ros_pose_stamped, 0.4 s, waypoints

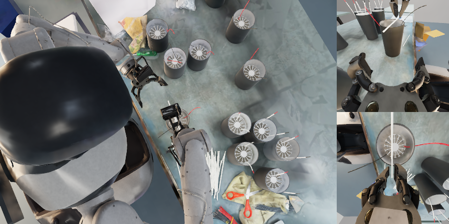R 292 -91 162, 2 26 -96, 100 -7 0, 13. L 266 86 106, 27 -95 -14, -96 -28 0, 120. Camera 205 -158 1266, 7 14 -99, 90 -44 0
right_pose: {position: {x: 0.2916, y: -0.0912, z: 0.1622}, orientation: {x: -0.725, y: -0.676, z: -0.098, w: 0.090}}
right_gripper: {position: 0.0127}
left_pose: {position: {x: 0.2655, y: 0.0857, z: 0.1064}, orientation: {x: 0.602, y: -0.455, z: 0.524, w: 0.394}}
left_gripper: {position: 0.1203}

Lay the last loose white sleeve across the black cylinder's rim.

right_pose: {position: {x: 0.2912, y: -0.0921, z: 0.1818}, orientation: {x: -0.725, y: -0.676, z: -0.098, w: 0.090}}
right_gripper: {position: 0.0134}
left_pose: {position: {x: 0.2656, y: 0.0856, z: 0.1066}, orientation: {x: 0.602, y: -0.455, z: 0.524, w: 0.394}}
left_gripper: {position: 0.1202}
